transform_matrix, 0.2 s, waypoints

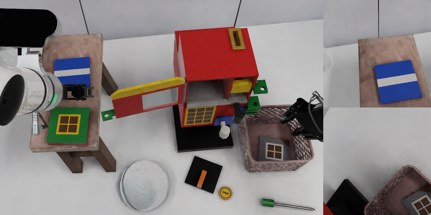R 399 -219 145, 28 24 -93, -71 -60 -37, 28. L 469 208 244, 50 -7 -86, -13 -99 0, 24. Camera 109 81 834, 46 -6 -88, -12 -99 0
right matrix: 0.648 -0.710 0.276 0.399 -0.761 -0.602 0.241 -0.219 -0.005 -0.366 -0.930 0.145; gripper: 0.028
left matrix: 0.857 -0.134 0.498 0.469 -0.114 -0.991 -0.072 0.208 0.503 0.005 -0.864 0.244; gripper: 0.024

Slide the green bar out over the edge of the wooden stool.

right matrix: 0.649 -0.708 0.279 0.400 -0.761 -0.603 0.241 -0.220 -0.003 -0.368 -0.930 0.156; gripper: 0.030
left matrix: 0.857 -0.133 0.498 0.469 -0.113 -0.991 -0.071 0.208 0.503 0.004 -0.865 0.244
